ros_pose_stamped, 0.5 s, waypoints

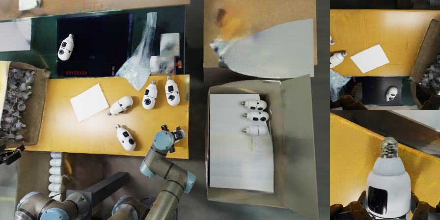R 407 -284 32, -3 8 -100, -93 -36 0, 69. L 377 307 409, 46 0 -89, -1 100 0, 88. Camera 487 -483 1192, 6 19 -98, 2 -98 -19
right_pose: {position: {x: 0.4075, y: -0.2844, z: 0.0320}, orientation: {x: -0.824, y: 0.564, z: 0.037, w: 0.023}}
right_gripper: {position: 0.0688}
left_pose: {position: {x: 0.3774, y: 0.3071, z: 0.4089}, orientation: {x: -0.004, y: 0.972, z: -0.001, w: 0.237}}
left_gripper: {position: 0.0876}

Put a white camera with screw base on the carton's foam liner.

right_pose: {position: {x: 0.4082, y: -0.2850, z: 0.0662}, orientation: {x: -0.824, y: 0.565, z: 0.035, w: 0.023}}
right_gripper: {position: 0.0287}
